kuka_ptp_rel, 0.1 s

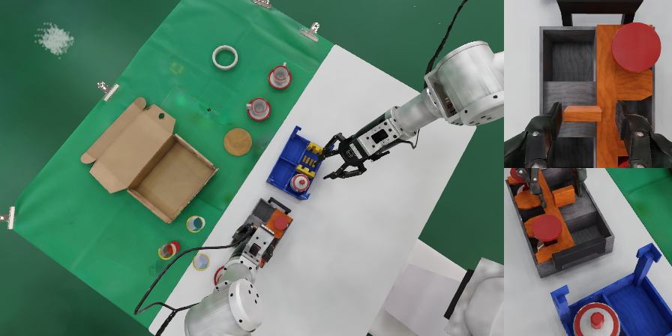R joints 37 63 -142 115 66 -49 64, 289 -120 172, 20 46 -87, 91 -42 0, 41. L joints -56 -40 153 -75 -75 63 -24, 340 135 73, -1 -34 -94, -100 1 1, 52. Camera 402 84 886, 8 -13 -99, -83 -55 0

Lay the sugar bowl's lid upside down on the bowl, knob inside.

R: GRIP(39.9)
L: PTP_REL {A1 0.05, A2 -0.08, A3 0.02, A4 -0.25, A5 0.04, A6 0.01, A7 -0.19}
L: GRIP(55.3)
